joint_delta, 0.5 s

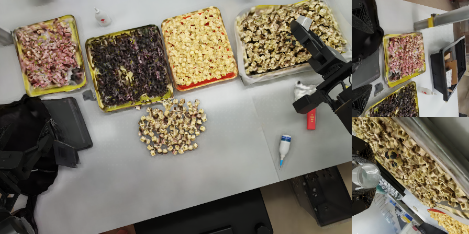R joints -10 -61 48 -81 66 18 -7, 527 -440 92, 91 8 -40, 23 70 68, 42. L joints 7 7 19 -116 -13 47 -42, 482 326 129, 78 -23 -59, -27 -96 1, 92. Camera 306 -77 861, 10 4 -99, -28 -96 -7

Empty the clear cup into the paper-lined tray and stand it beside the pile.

R699474348263043482425489
